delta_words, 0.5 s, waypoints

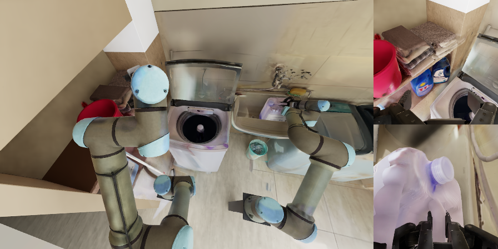R 768 991 793, -36 65 68, 8 -70 71, 20. L -212 390 388, -39 71 59, 84 0 55, 88. Camera 1073, -9 84 53, 99 10 0

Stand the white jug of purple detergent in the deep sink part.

R right 4 up 2 near 4 tipaway 0 open 15 L left 38 down 8 away 8 tipnear 1 ccw 1 tipleft 1 close 12
